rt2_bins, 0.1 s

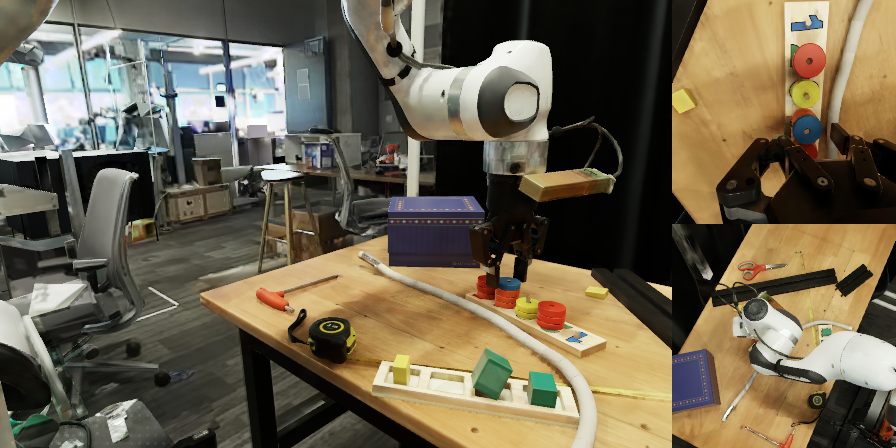R 678 42 57, -1 0 -100, -97 24 0, 50. Camera 67 -297 316, 61 76 -24, 77 -63 -4

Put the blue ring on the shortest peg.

0 128 128 128 128 127 128 228
